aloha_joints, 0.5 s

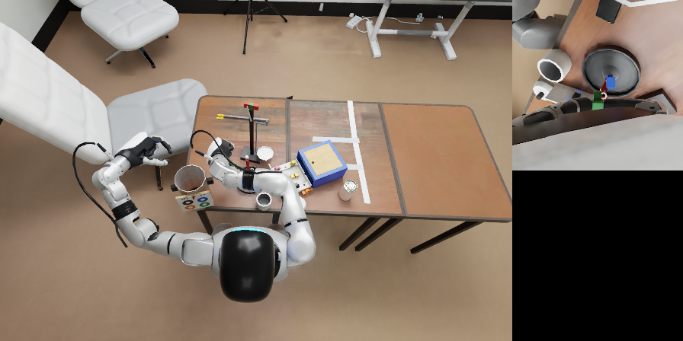R joints -90 2 85 23 -26 31 63, 351 82 150, -2 -46 -89, 80 53 -29, 11, tips -19 123 165, -20 144 169, -20 111 95, -39 113 88, -57 125 83. L joints -15 71 22 26 -7 -2 -72, 319 288 264, 4 -77 -64, 100 2 4, 25, tips 5 116 169, 5 154 172, 13 112 98, 34 115 95, 53 125 92. Camera -173 -20 1067, 49 1 -87, 4 -100 0
[-0.256, 1.234, 0.381, 0.460, -0.118, -0.040, -1.249, 0.24, 0.005, 0.116, 0.169, 0.005, 0.154, 0.172, 0.013, 0.112, 0.098, 0.034, 0.115, 0.095, 0.053, 0.125, 0.092, -1.566, 0.028, 1.486, 0.398, -0.446, 0.536, 1.107, 0.11, -0.019, 0.123, 0.165, -0.020, 0.144, 0.169, -0.020, 0.111, 0.095, -0.039, 0.113, 0.088, -0.057, 0.125, 0.083]

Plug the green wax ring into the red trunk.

[-0.256, 1.234, 0.381, 0.460, -0.118, -0.040, -1.249, 0.29, 0.005, 0.116, 0.169, 0.005, 0.154, 0.172, 0.013, 0.112, 0.098, 0.034, 0.115, 0.095, 0.053, 0.125, 0.092, -1.514, 0.004, 1.544, 0.366, -0.490, 0.567, 1.066, 0.07, -0.019, 0.123, 0.166, -0.020, 0.144, 0.169, -0.020, 0.111, 0.095, -0.039, 0.113, 0.088, -0.057, 0.125, 0.083]
